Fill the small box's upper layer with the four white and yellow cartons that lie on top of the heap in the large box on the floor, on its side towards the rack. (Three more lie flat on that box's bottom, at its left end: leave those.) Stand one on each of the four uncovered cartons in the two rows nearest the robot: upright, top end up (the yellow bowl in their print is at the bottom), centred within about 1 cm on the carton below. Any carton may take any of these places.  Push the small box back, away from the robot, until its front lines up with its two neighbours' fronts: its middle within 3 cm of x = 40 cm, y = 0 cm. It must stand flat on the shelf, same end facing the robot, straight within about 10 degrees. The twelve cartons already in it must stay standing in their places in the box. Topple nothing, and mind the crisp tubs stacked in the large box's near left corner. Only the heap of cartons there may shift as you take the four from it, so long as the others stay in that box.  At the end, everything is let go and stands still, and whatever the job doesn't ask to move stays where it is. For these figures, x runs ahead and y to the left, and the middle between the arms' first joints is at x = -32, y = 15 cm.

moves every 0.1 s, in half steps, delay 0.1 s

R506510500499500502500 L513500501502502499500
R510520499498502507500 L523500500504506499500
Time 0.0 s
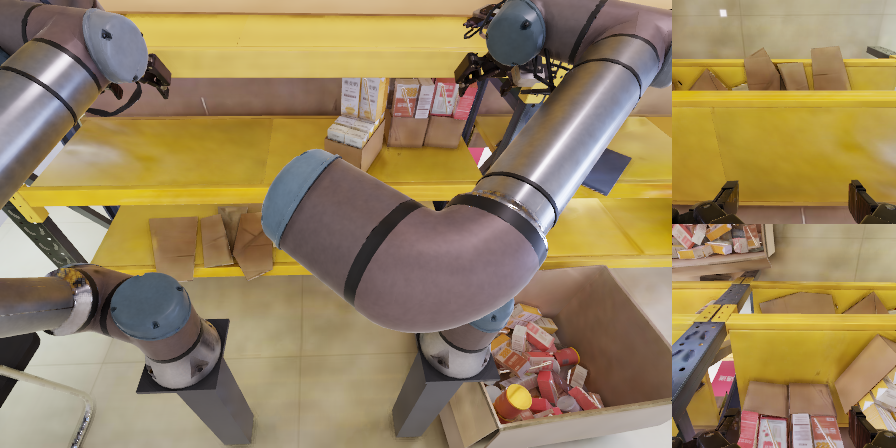C547 R579590434497587549400499496087 L401591427500587549400501498088

R526550497494504516500 L552498502510514497500
R541576497491506527500 L575496502513520496500
R562614493493510548500 L617494503521530494500
R580642490493514564500 L651492504527538493500
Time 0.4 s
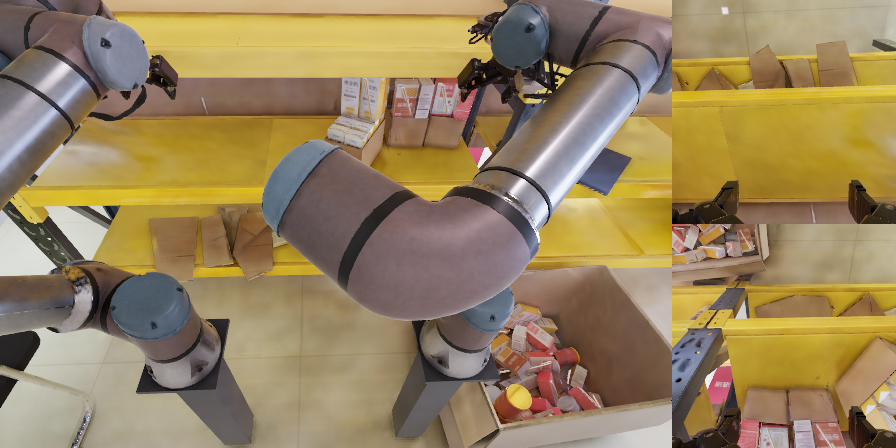C547 R582595434493588547400493497087 L407591427503586551400502503088

R597650492507522583500 L680492504533546491500
R610646494520528596500 L700490503534550488500
R627616500540538599500 L712490501536554488500
R638586505556546597500 L718490502538554487500
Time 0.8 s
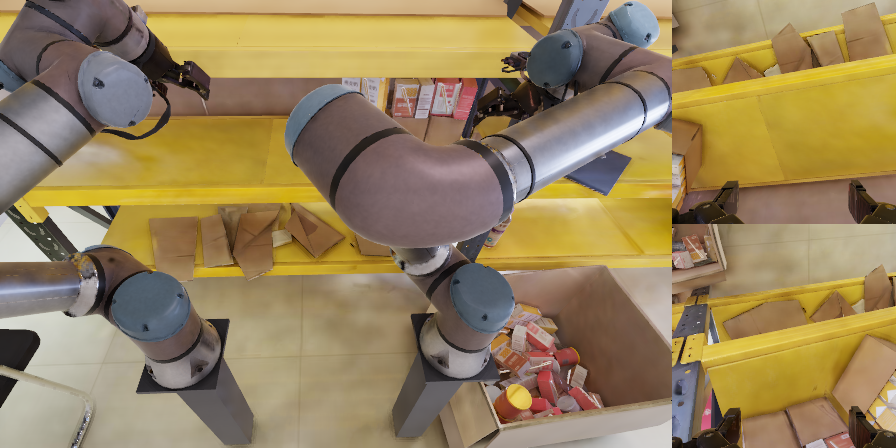C547 R592613433469582548407462504087 L427590428515579560402503521088

R660550508570558587500 L718490500538554487500
R679524508578566578500 L715490498538554487500
R702508502580576565500 L690490497534548488500
R721500495582584556500 L667492497529542492500
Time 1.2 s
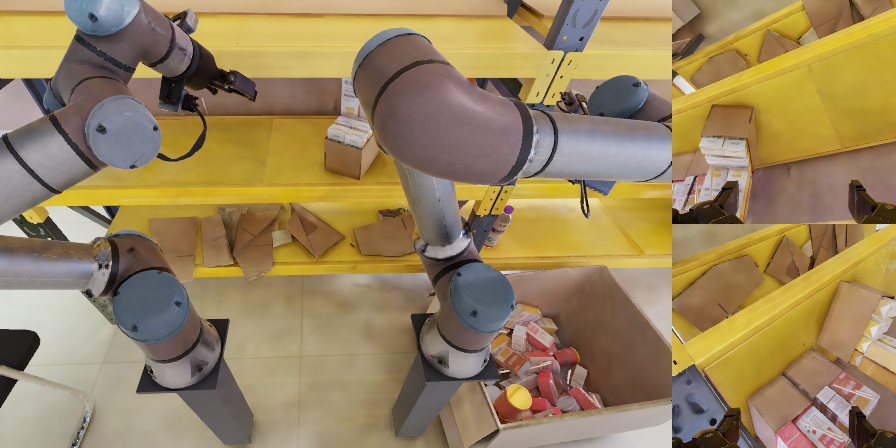C547 R610621434455551574430429507087 L453589429533567566410503543088

R732504483575590546500 L630494497523532494500
R739512471567594540500 L599496499517524495500
R739536463553596533500 L564498499512516497500
R735558456542596530500 L539498499508510498500
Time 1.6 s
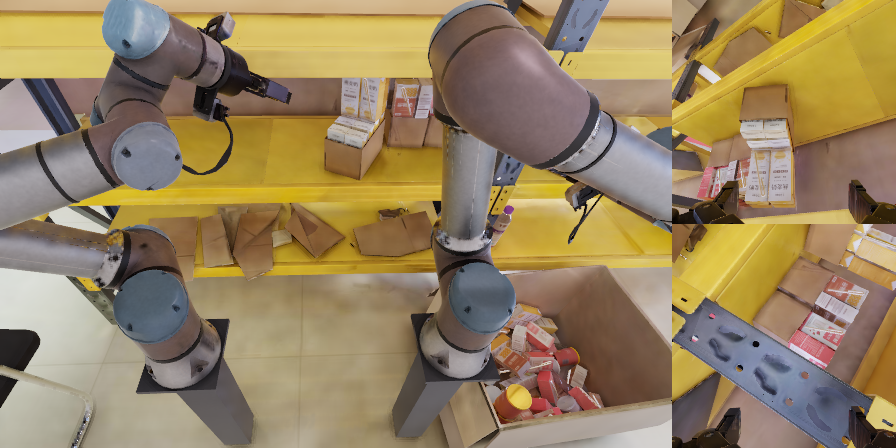C547 R636621433479515597449414502087 L470588429545559567417501556088

R720592454525592528500 L521500500504506499500
R704618452512588528500 L510500499
R684646447495582526500 L504500501
R669666445480574526500
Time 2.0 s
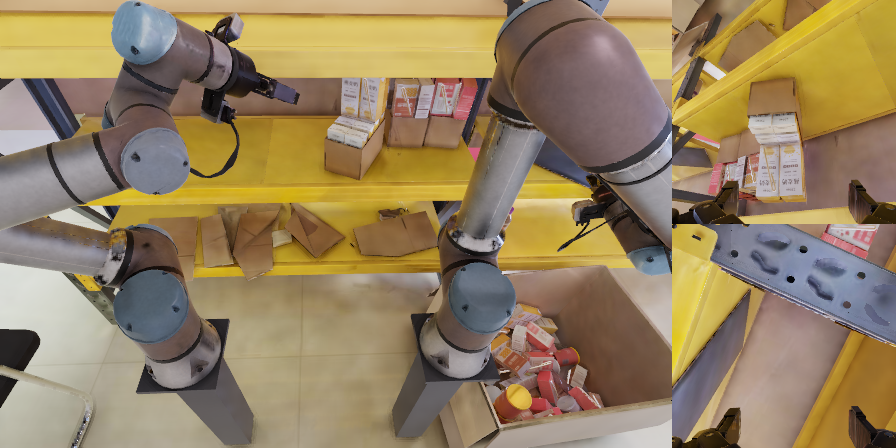C547 R663629429517500599462408506087 L473588429548557566419500558088

R647686440468566526500
R628698437457556526500
R605710436449546527500
R586718435445538528500
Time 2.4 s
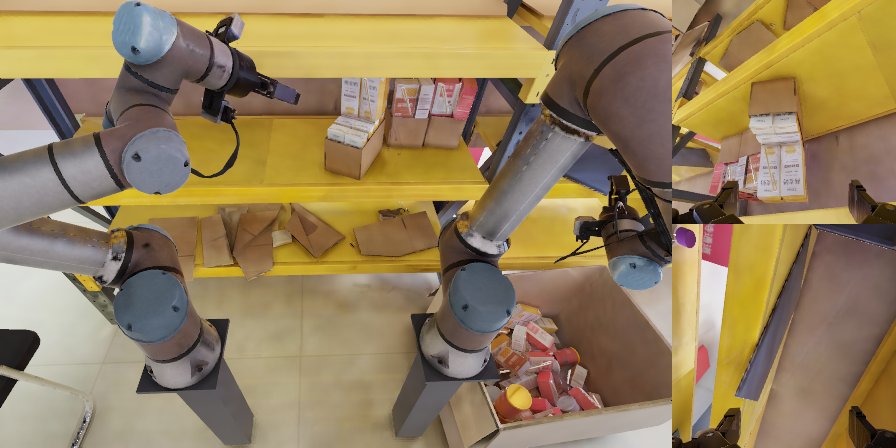C547 R682650422544513589477406525087 L473588429548557566419500559088

R561724435439528527500
R543730436433520529500
R516732439429508528500
R499734442425500529500
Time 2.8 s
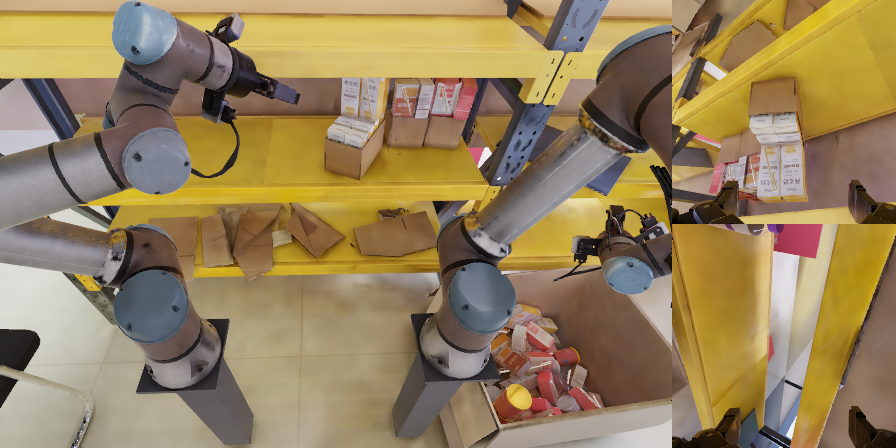C547 R691676414552539576492414550087 L473588429548557566419500559088

R474732445423488530500
R456730446422478532500
R432724448420466535500
R416720451418456535500
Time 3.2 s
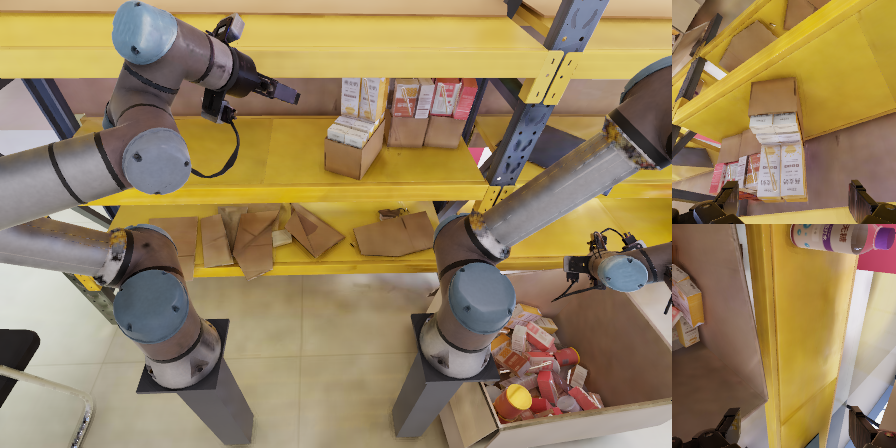C547 R689704408544567560500433574087 L473588429548557566419500559088

R402700454422450534500
R397684458426444533500
R407670466440452523500
R422662474451458511500
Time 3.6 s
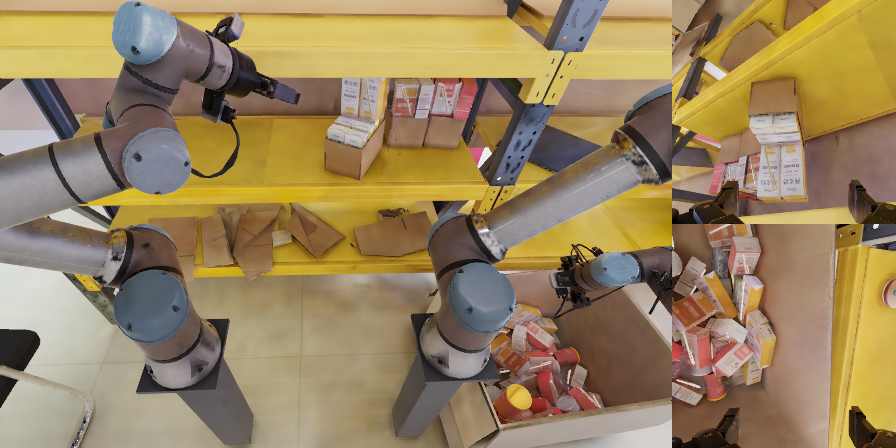C547 R679729402523588541492460591087 L473588429548557566419500559088

R434676481460466499500
R442690487466470489500
R447706490468470482500
R448718492469472479500
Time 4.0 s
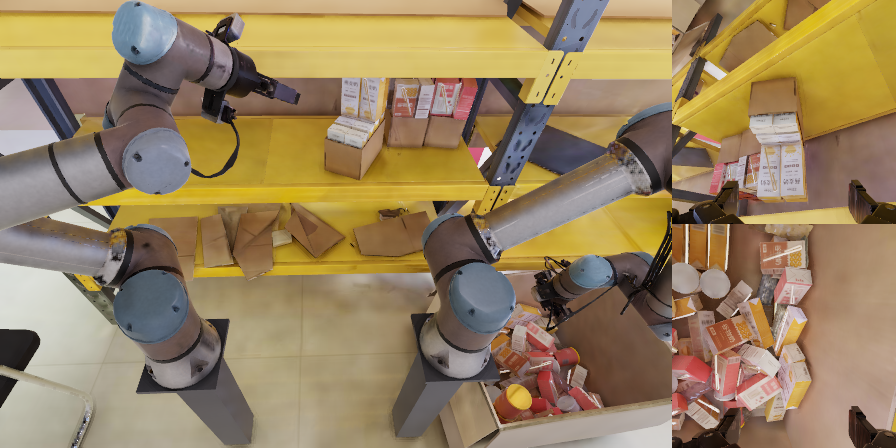C547 R670750400516595527478477595087 L473588429548557566419500559088

R446724492471472477500
R446726492471472477500
R448724492471472477500
R448722492471472477500
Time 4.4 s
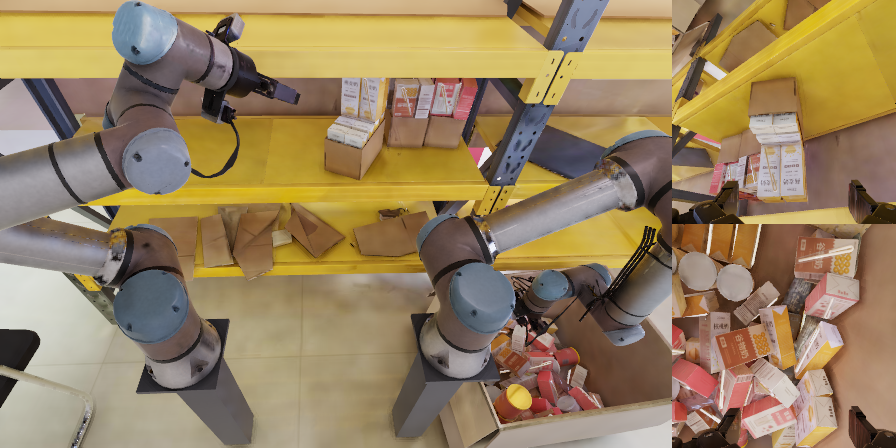C547 R664777399522596517465491593087 L473588429548557566419500559088

R452700493473476478500
R457678493476478480500
R467638495481482484500
R474606497486486487500
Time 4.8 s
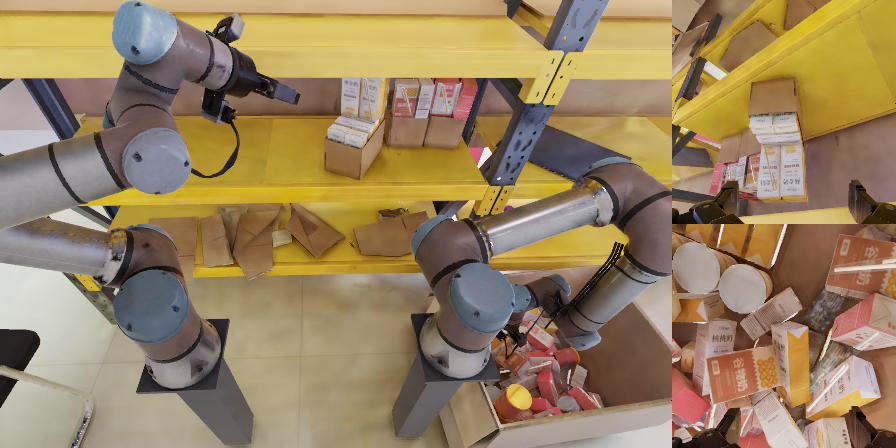C547 R659801398530595509455505589087 L473588429548557566419500559088

R483568499492492492500
R489542499495494495500
R496522499
R498512499
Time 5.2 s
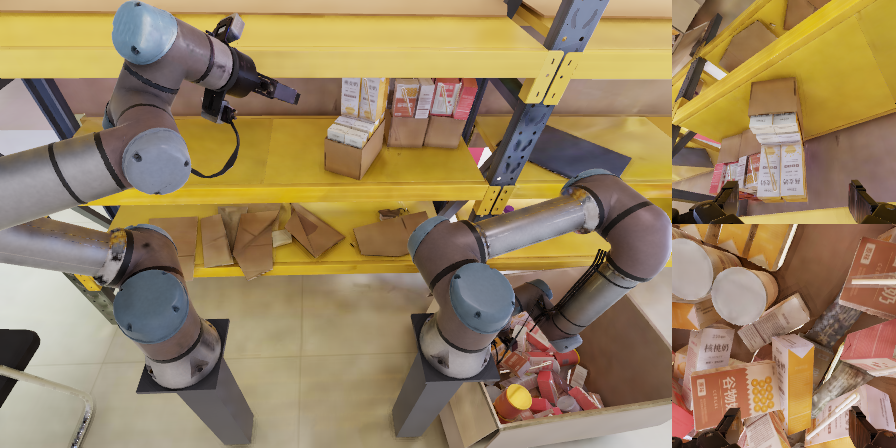C547 R656811398533594506452511587087 L473588429548557566419500559088

R500506500
hold
hold
hold
R495514497497502505472 L510508497504504499489
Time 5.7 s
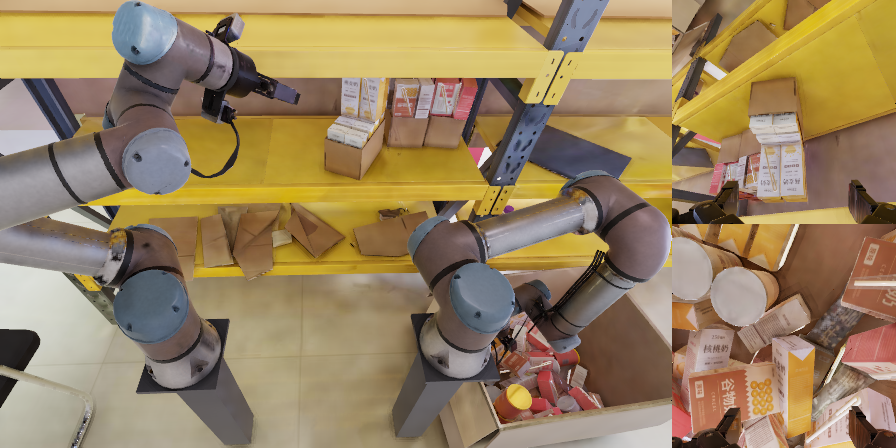C547 R656812397533594506451512587087 L473588429548557566419500559088

R493524496496502507472 L519514495508508500489
R480556489489504520472 L547536489518520499489
R473584485483504530490 L570556483529530500490
R472606483482504532482 L607584474544546500500
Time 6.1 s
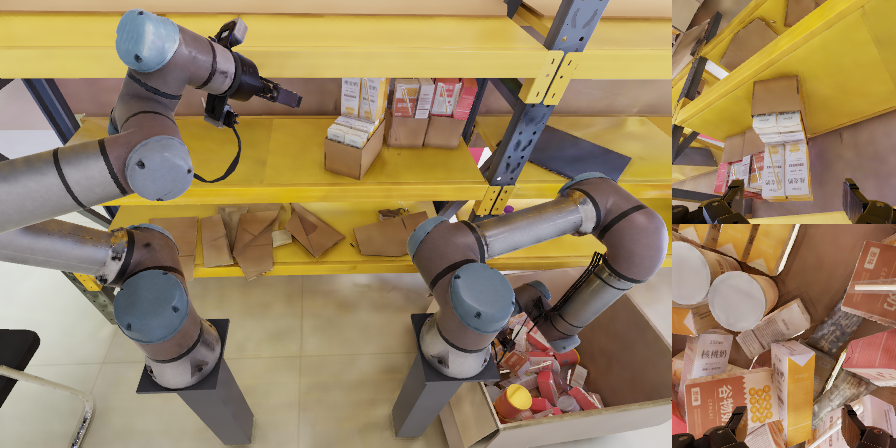C547 R655815397530595504452512587070 L476590428551555566421498562078

R477618484484504531500 L634608467556558501500
R488614487487504522500 L655626461566568500500
R495606489492502515500 L666636454572574499500
R505586495496502507500 L669642451575576500500
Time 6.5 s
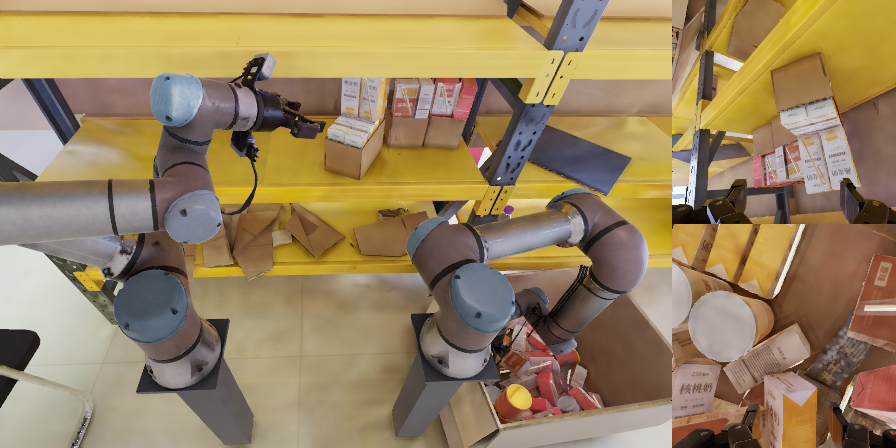C547 R653828395518598497452512587059 L491601425565542564436484575077

R506560498 L634614459562562499500
R511546501 L643624454566566500500
R516528504 L652636456573568501500
R521518509 L662646455579570501500
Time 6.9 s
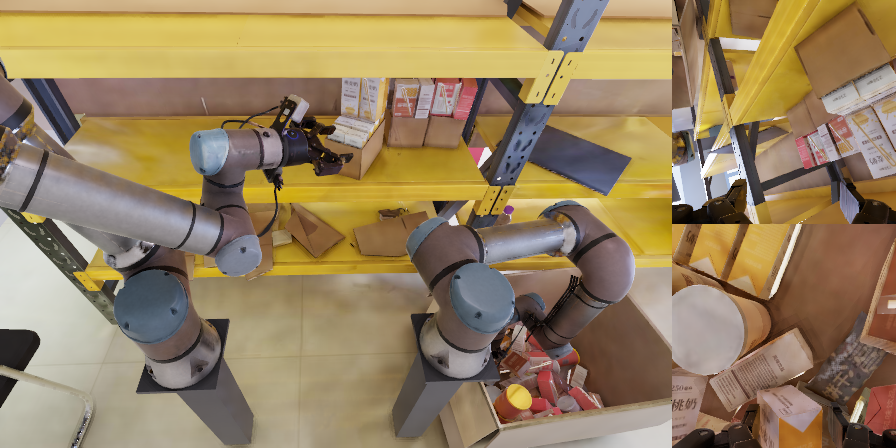C547 R653837395516599496452512587059 L509615421580527553457464583077

R521510509 L669658459588570503500
R519504509 L674664462592570503500
R514502506 L672670469597564504500
R510500506 L668672476601560503500
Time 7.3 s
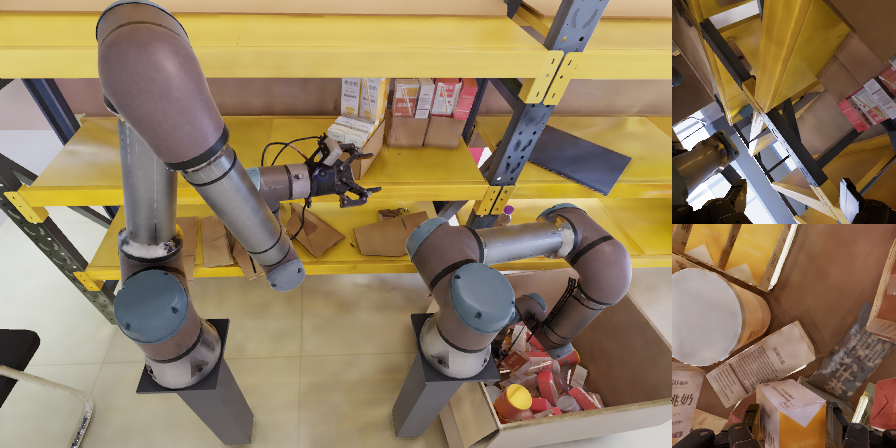C547 R656838396516599496452512587059 L530632416593513534481436575077

R505500503500500500461 L666672483602552503500
R502500501500500500461 L661672489604548502500
R502500501500500500460 L645656493598540502500
L630642497589534500500
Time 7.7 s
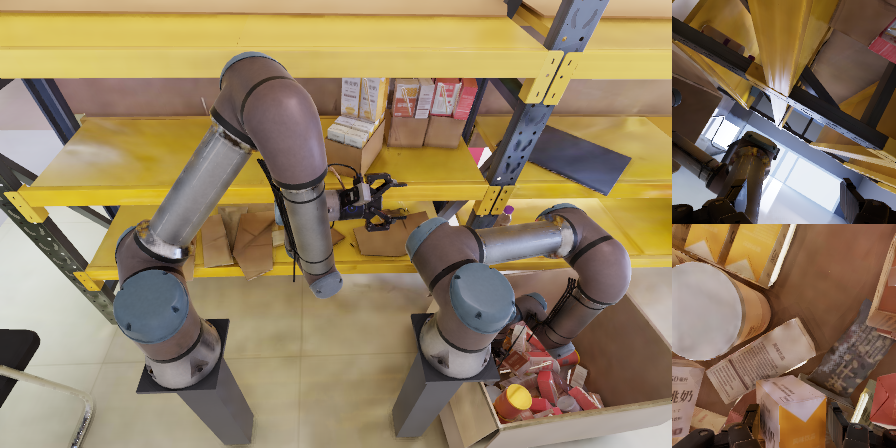C547 R656838396516599495452512587055 L550652414599504515497410544077

R501498504502500501469 L601610499570526499500
R503492497502500501471 L577584499554518500500
R501482502502500501471 L548554501535512501500
R499472504502500499471 L527534501521506500500
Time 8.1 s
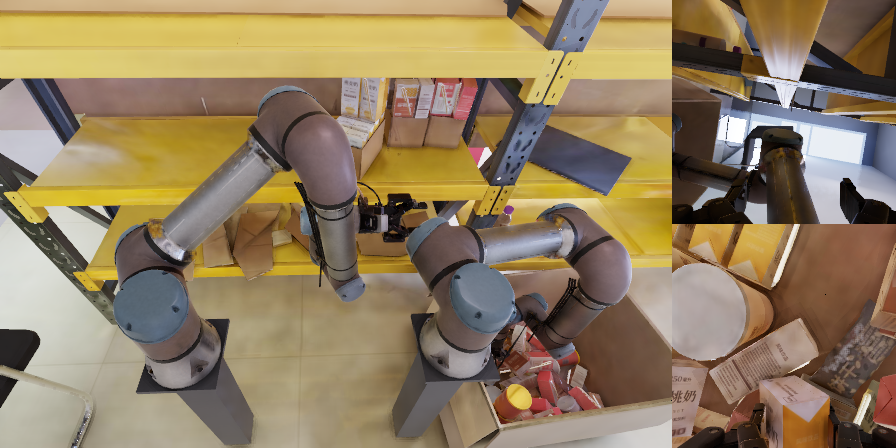C547 R657838396516599495452512587048 L564666414600501504501401514077

R489448505507496510490 L515518502511504501500
R481428507512490520473 L507510502
R472394504519486530475 L502506501
R463366500523484537477 L501504502
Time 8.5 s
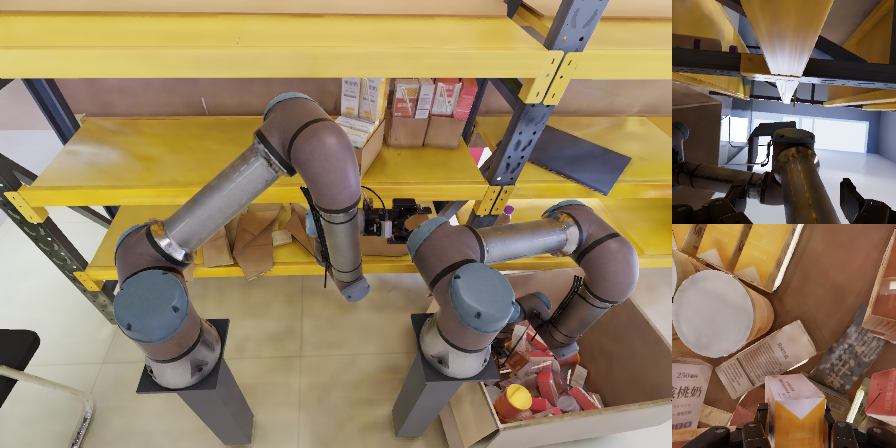C547 R655833396513599497450509586041 L566669414600501502501400507077

R468328496518484528481
R470300496514484521481
R481280497509482510482
R490268501505478503490
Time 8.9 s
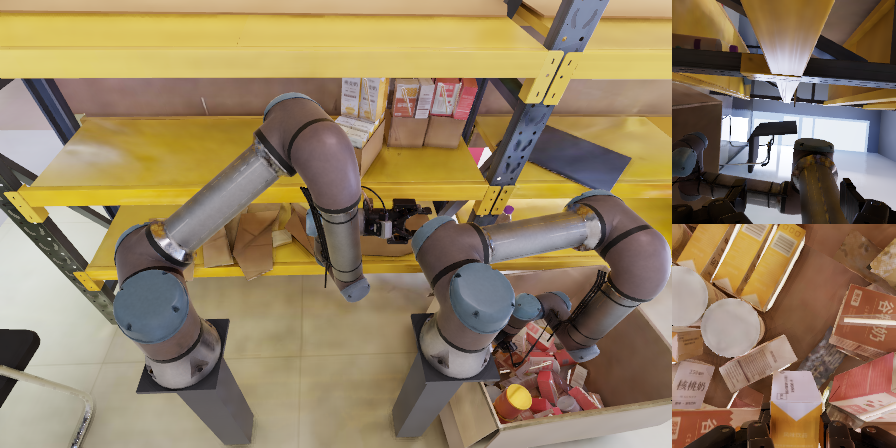C547 R651814396500600505444496583037 L566669414600502502501400507077

R493262504504474499490
R495260505503470497490
R496258507503468495490
R494258508503468495490
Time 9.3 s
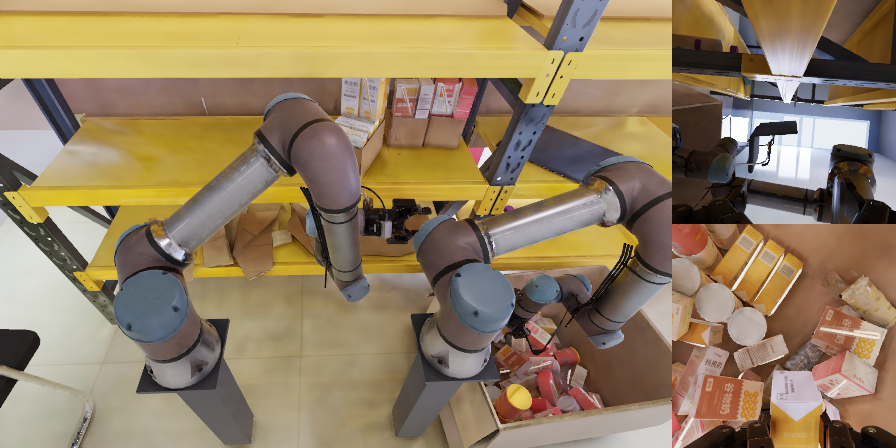C547 R651786396499600507436494576037 L566669414600502502501400507077

R494258508503468495490
R494258508503468495490
R488260510503466495490
R482260509503466495490
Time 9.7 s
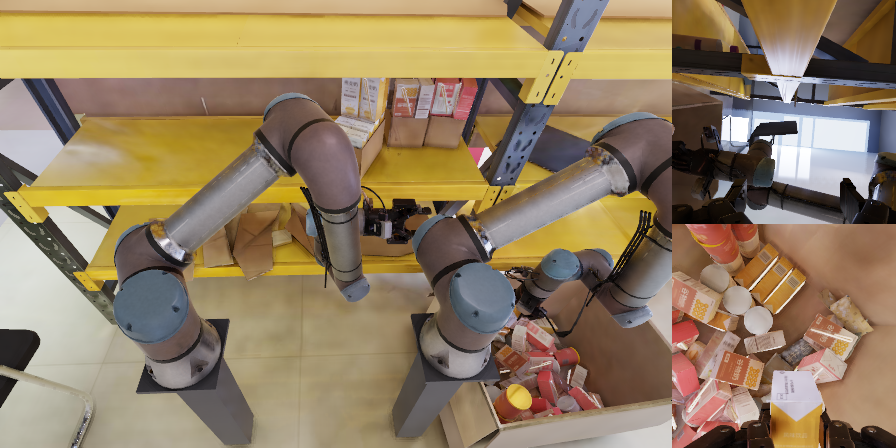C547 R650757397500600508426494567037 L566669414600502502501400507077

R463264508503466495490
R446266509503464495490
R417278508505464495490
R394288509505464495490
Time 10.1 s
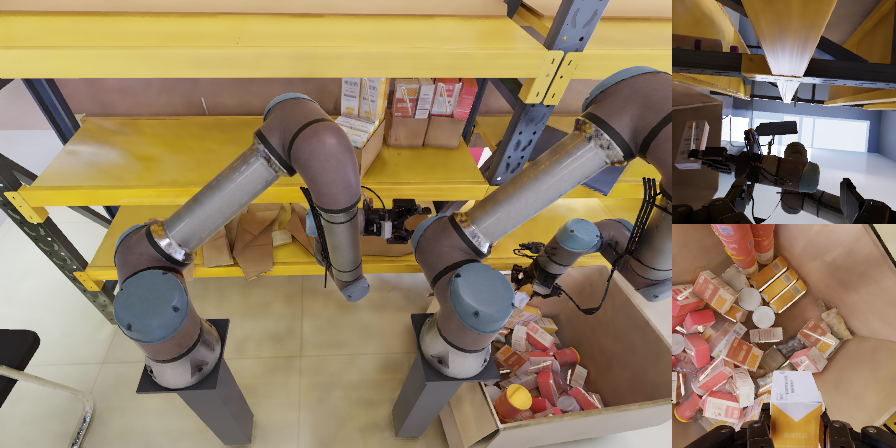C547 R647729398500600509417495555037 L566669414600502502501400507077

R367306506505466495490
R346320505503466495490
R327338504503468495490
R314352504503468495490
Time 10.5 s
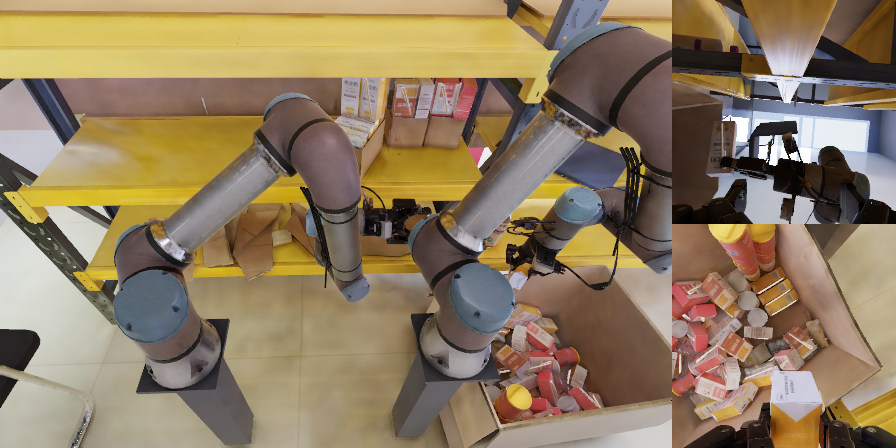C547 R633705399501599511410496543037 L566669414600502502501400507077

R304360505503468495490
R300366504503470495490
R299372502503470495490
R301374501503470497490
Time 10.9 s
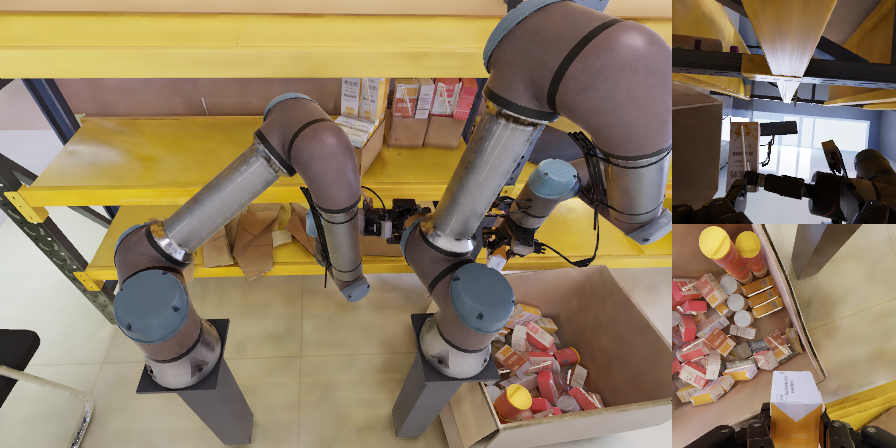C547 R610687400502599512405498530037 L566669414600502502501400507077

R320388500503474497490
R337398497501476498490
R373420498501482498490
R404440498501486498490
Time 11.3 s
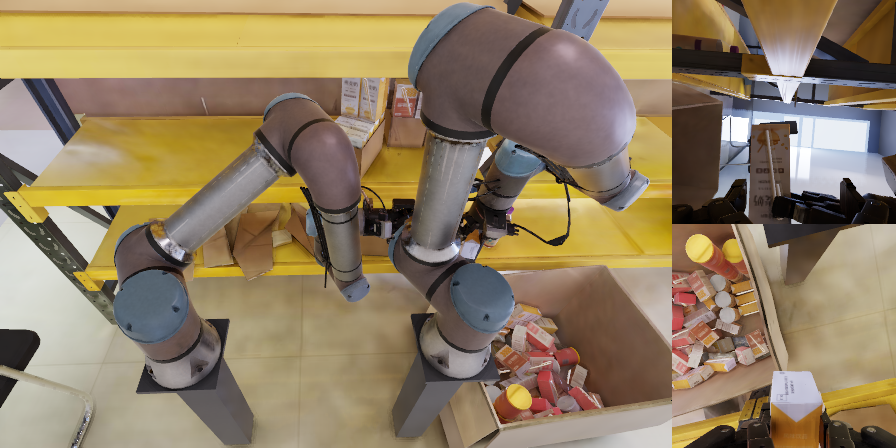C547 R588673400502599513402499519037 L566669414600502502502400507077

R437460499501490498490
R465476499
R481486499
R492492500
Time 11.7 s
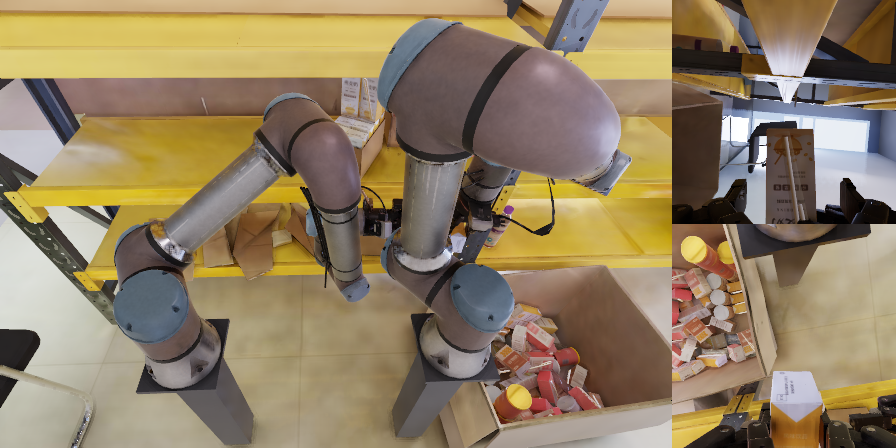C547 R579668400502599514401500514037 L566669414600502502502400507077

R496496499
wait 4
L508500500
L516500500499500498500
L540498501497498497492
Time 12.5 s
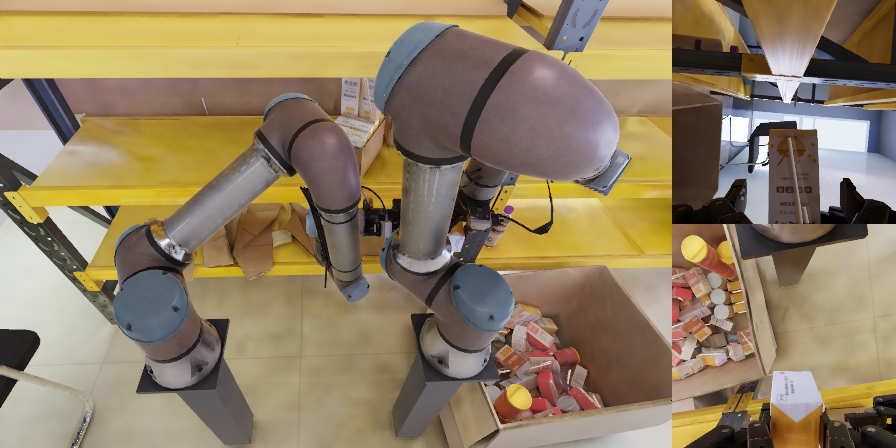C547 R578667400502599514401500514037 L566669414600502502501400507077

L561498502496498495492
L575502502496498495492
L585502501
L575502502
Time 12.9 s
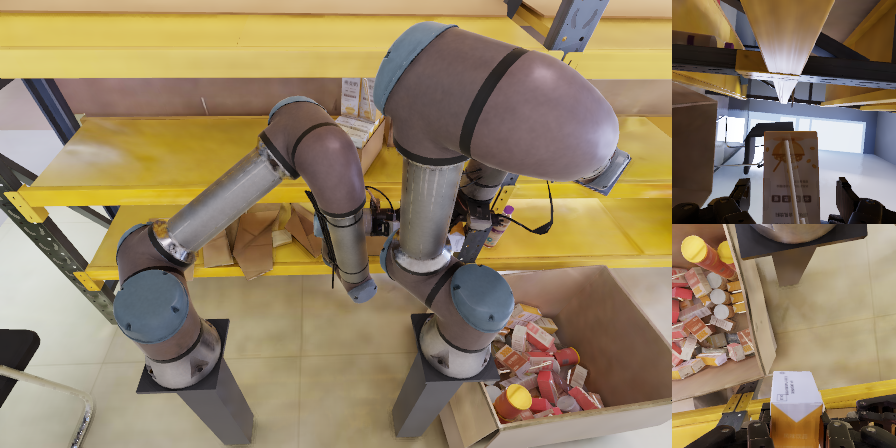C547 R578667400502599514401500514037 L572669414600499502499400508070

L563502501
L542504501
L527504501
L515504502498500501462
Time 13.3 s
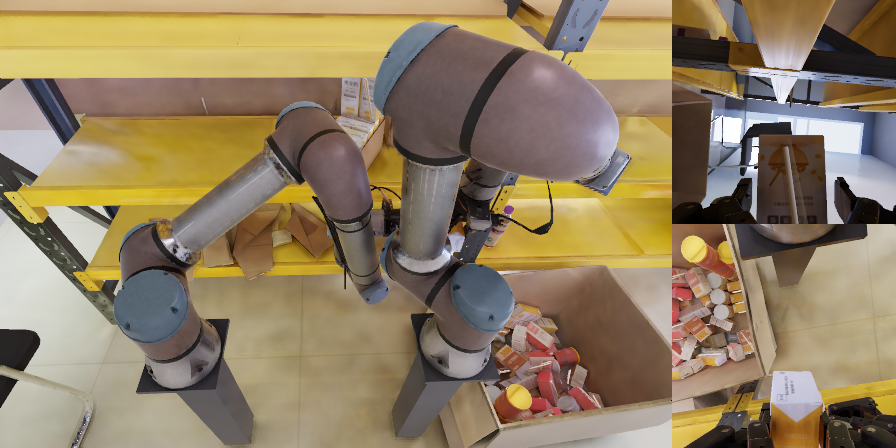C547 R578667400502599514401500514037 L580668414600498502498400508069

L509504502498500501462
L504504501498500501462
L502504501
R500498500 L500504500500500500473
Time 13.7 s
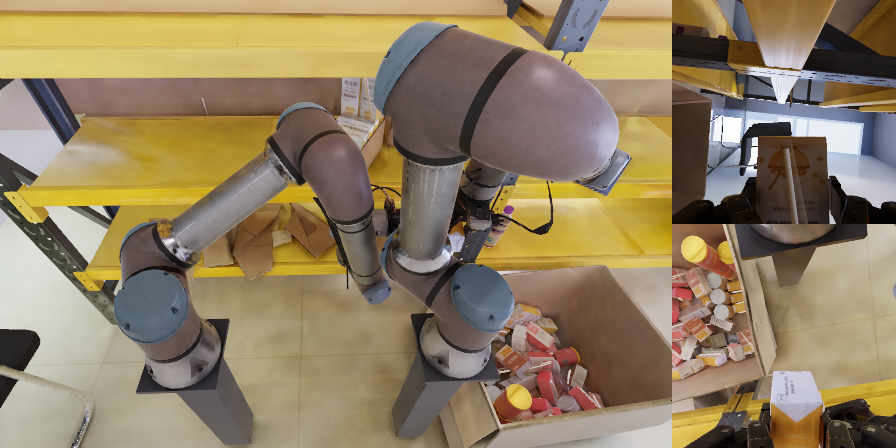C547 R578667400502599514401500514037 L582669414600498502498400509055

L500502500500500500479
R500498500501500502523 L500502500500500500480
R500498500501500502523 L500502500500500500480
R500498500500500500523
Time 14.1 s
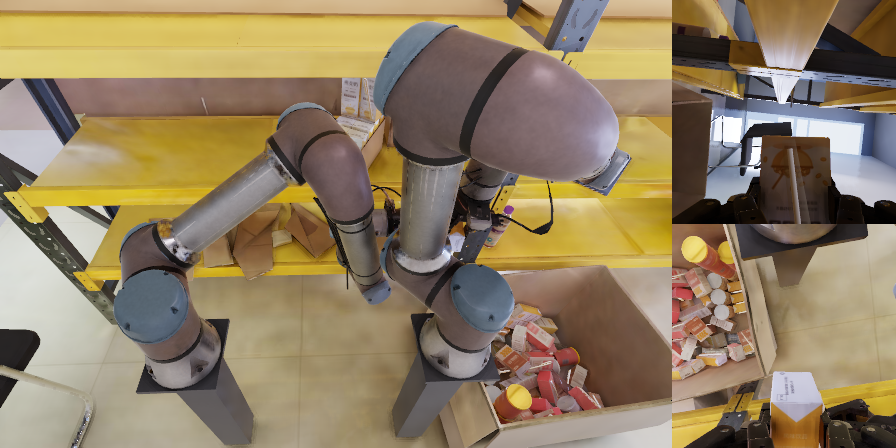C547 R578667400502599514401500514037 L582669414600499502498400509051

R500498500500502500523
R501488502500502500521
R501478502500500500505
R501448502
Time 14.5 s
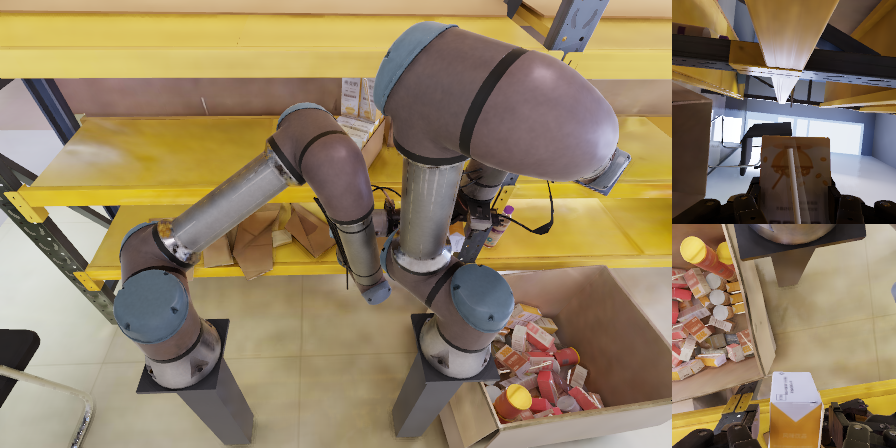C547 R578666400502599514401500514060 L581669414600499502498400509051

R501424502
R520418499 L490500501
R538422496 L478500504
R576438489 L446500507
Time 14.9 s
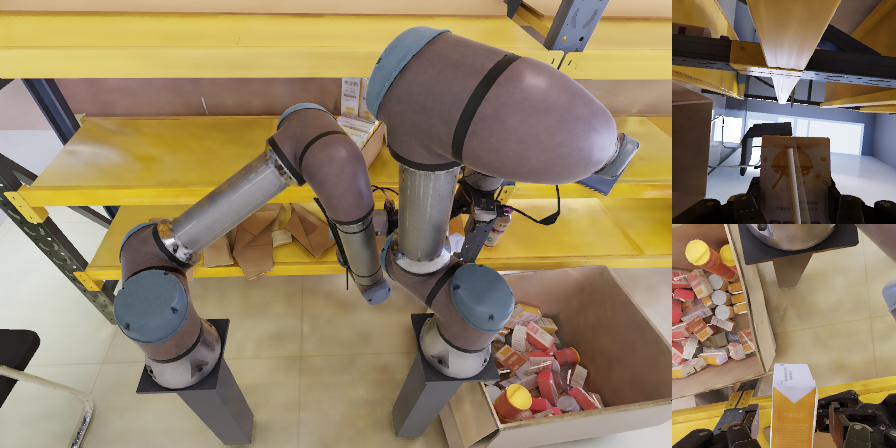C547 R579659400501599514401500514060 L581669414600499502498400509051

R608454485 L416498513
R638480482501504502500 L381478514487494499490
R657502481501508502500 L354458513477488498490
R658546487504518507500 L346420505451476497490
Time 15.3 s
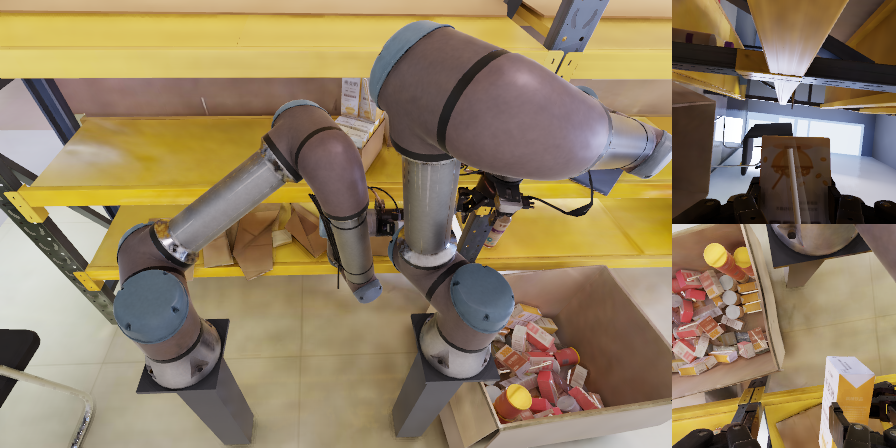C547 R590653399501599514401499514060 L573669415600499503499401511051

R653584491507526509500 L346388499431466496490
R649624498508536512500 L349362496411456494490
R646652501511542516500 L351346496400450492490
R642672504511548518500 L352346506396444483490
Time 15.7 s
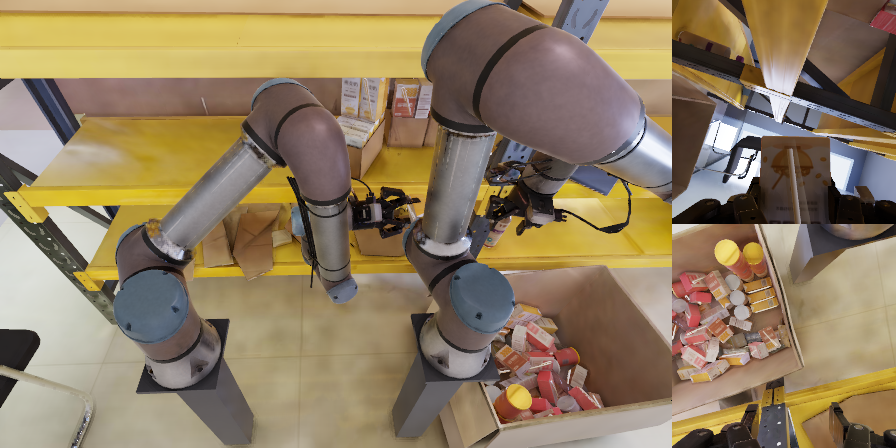C547 R609662398499599516403496523060 L555657416599500516495407535051

R642682504512550520500 L353352516396438477490
R641688507512552520500 L354368536402432467490
R641690507512552520500 L356382550408424461490
R635696508512552520500 L361398568417418455490
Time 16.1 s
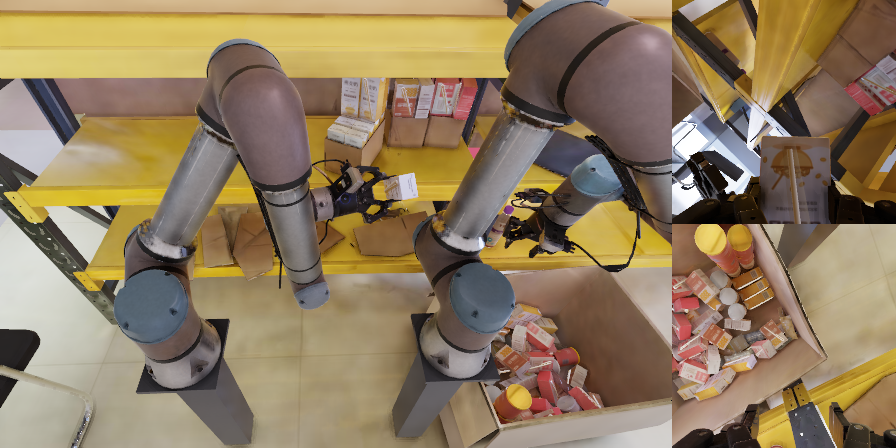C547 R626683399495598521410486542060 L538639417592505539474431568051

R631700509512552520500 L365410581423414449490
R622706512512552522500 L367418589429410447490
R616710513512554522500 L368424593433408446490
R606714516512554522500 L387432610438414449490
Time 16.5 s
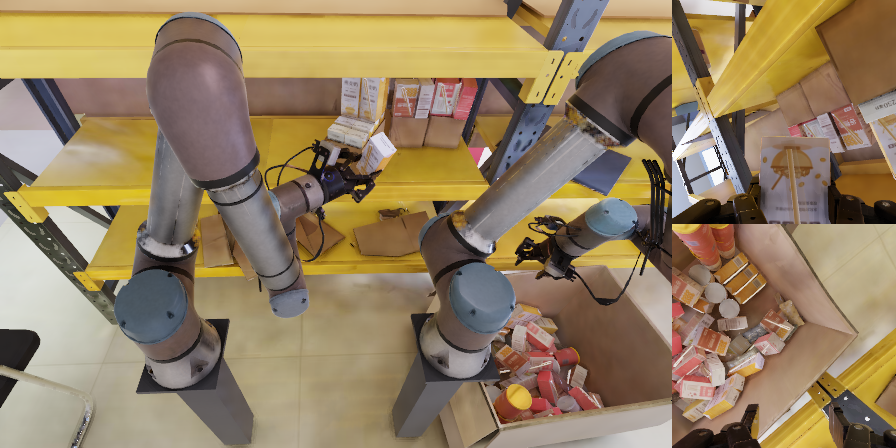C547 R641706400492596527423477559060 L523628427573507567439463570051

R598718518512556522500 L407438628443418451490
R588722519512556522500 L454452648459438464490
R581724521512556522500 L496466665472456475490
R574726521512556522500 L524480661483474484490
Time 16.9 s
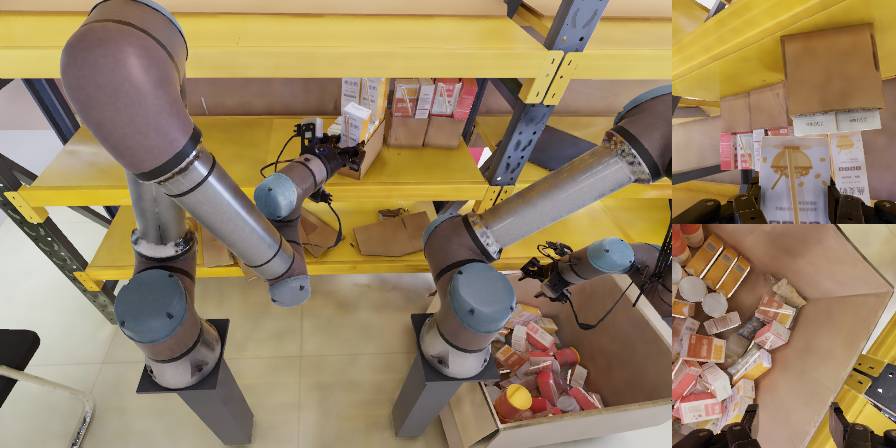C547 R654732402490594534441467574060 L512621441549513586414493551051

R570728522512556522500 L542490652492486492490
R565728525512554522500 L540496622495494495490
R560730529512552522500 L534500594
R549730536510550520500 L523500562
